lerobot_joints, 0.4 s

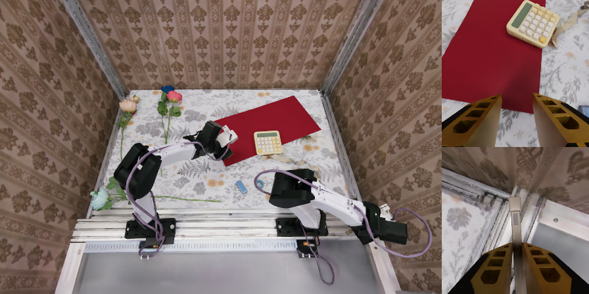R joints -110 51 30 -46 -20 -37, -10 -503 80, 19 -45 -87, -93 -38 -1, 12. L joints -43 102 62 -9 10 14, 330 -9 84, 37 -55 -75, -84 -54 -2, 40. Camera -175 7 948, 51 1 -86, 0 -100 -2
{"right_j1.pos": -109.8, "right_j2.pos": 51.0, "right_j3.pos": 29.5, "right_j4.pos": -46.0, "right_j5.pos": -19.9, "right_j6.pos": -37.1, "right_grip.pos": 13, "left_j1.pos": -42.9, "left_j2.pos": 101.6, "left_j3.pos": 61.6, "left_j4.pos": -9.4, "left_j5.pos": 10.5, "left_j6.pos": 14.1, "left_grip.pos": 43}

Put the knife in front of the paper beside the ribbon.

{"right_j1.pos": -67.1, "right_j2.pos": 45.0, "right_j3.pos": 29.6, "right_j4.pos": -47.6, "right_j5.pos": -12.0, "right_j6.pos": -20.5, "right_grip.pos": 0, "left_j1.pos": -42.9, "left_j2.pos": 101.6, "left_j3.pos": 61.6, "left_j4.pos": -9.4, "left_j5.pos": 10.5, "left_j6.pos": 14.1, "left_grip.pos": 43}
